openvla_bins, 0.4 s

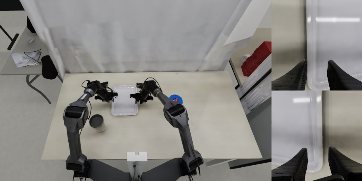R 20 82 1130, -31 53 79, 95 14 27, 29. L -180 68 1127, 29 45 85, 95 -17 -24, 28. Camera 1066, -2 -52 -85

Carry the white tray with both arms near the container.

129 128 128 128 128 128 72 125 127 129 127 128 125 72
